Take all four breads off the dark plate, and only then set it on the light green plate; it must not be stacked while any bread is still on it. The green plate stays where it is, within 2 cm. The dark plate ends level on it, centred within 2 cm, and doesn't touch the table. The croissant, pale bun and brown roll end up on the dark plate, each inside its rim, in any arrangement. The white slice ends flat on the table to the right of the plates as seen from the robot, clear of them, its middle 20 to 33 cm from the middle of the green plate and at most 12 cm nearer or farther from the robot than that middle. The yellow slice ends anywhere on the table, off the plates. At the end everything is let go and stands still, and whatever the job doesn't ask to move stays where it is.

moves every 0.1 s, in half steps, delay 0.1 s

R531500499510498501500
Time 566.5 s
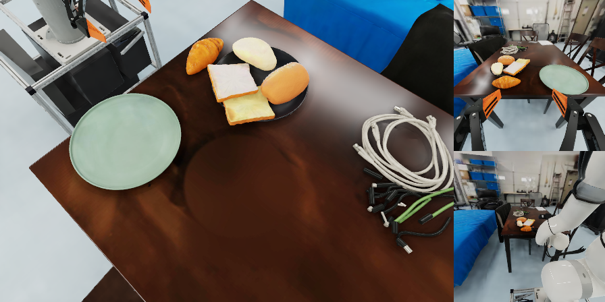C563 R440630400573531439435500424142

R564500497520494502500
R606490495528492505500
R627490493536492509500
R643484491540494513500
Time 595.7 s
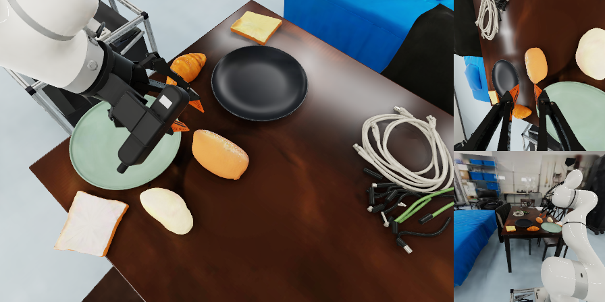C563 R482632343556579526440560447041

R526542615543514477488
R514538587532512483489
R509530563522508488494
R504514531511504494500
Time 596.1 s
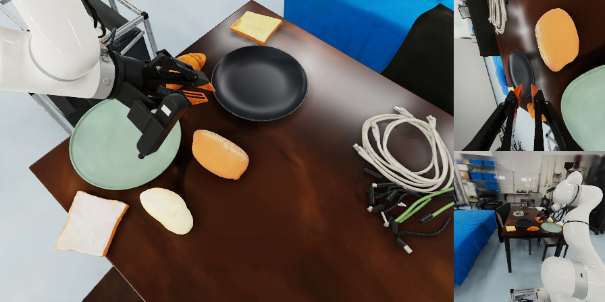C563 R487638360568563538446577467027

R498508511
hold
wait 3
R499524501
R500552503
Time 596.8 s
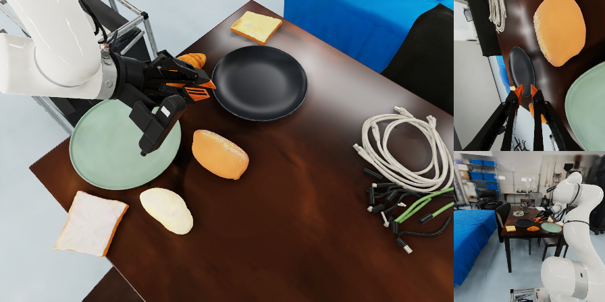C563 R488640363569561539447579470025

R516564515
R535556524
R535534524
R522522515
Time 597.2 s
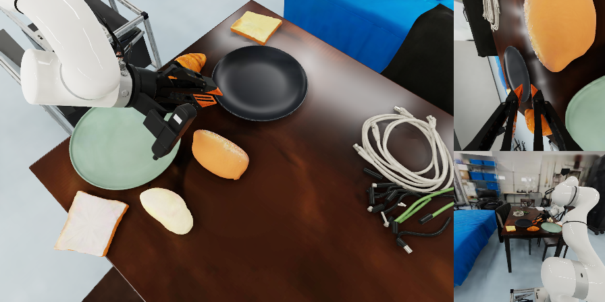C563 R493650367569561539447579470025

R511510505500500500486
R503506503500500500486
R500502500500500500479
R500500500500500500486
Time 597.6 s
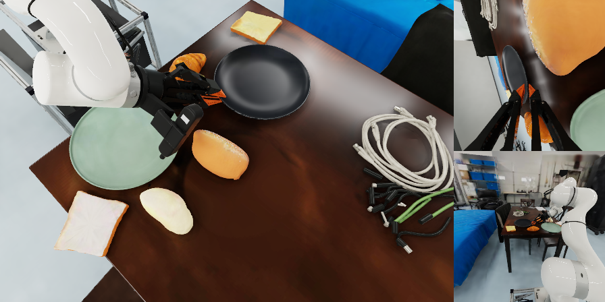C563 R494651367569561539447579470010

R501482499500500500495
R501462499500500500495
R486426492499502499495
R467402485499504499495
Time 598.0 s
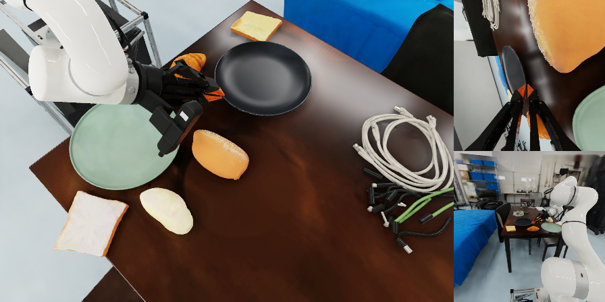C563 R493647367569561539446579471005

R434414468500508500495
R411440460500512500495
R418468464501510499495
R437480477501506499495
